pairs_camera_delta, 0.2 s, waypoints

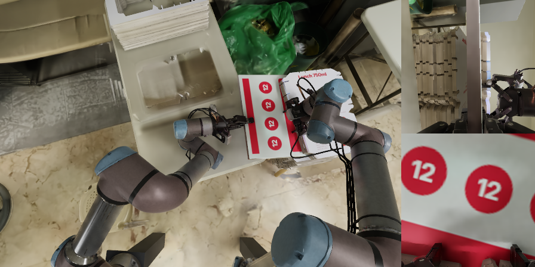R 382 -51 969, -10 26 96, -31 -93 22, 88. L 210 -51 956, 98 -11 18, 15 -27 -95, 17. Camera 1036, -3 -26 -96

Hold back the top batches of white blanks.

R: position x=+25 y=+0 z=+2 rotation rx=-0.2 ry=+0.5 rz=+0.3 | L: position x=-3 y=-1 z=-1 rotation rx=+0.0 ry=-0.1 rz=+0.1 grip=-17
